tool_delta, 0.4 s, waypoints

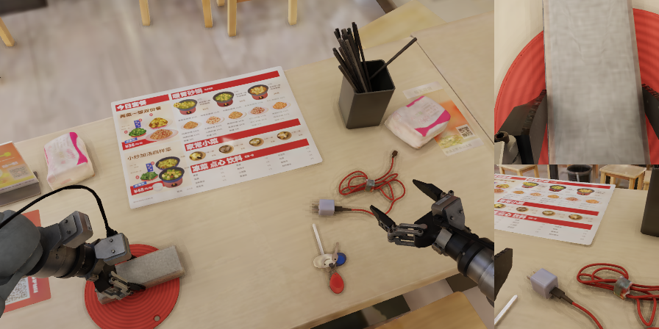R 261 813 466, -52 30 80, 84 1 55, 100. L -206 940 363, 45 88 18, 36 0 -93, 58. Camera 959, 0 84 55, 100 0 0

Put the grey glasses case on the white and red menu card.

L532470469500500500486
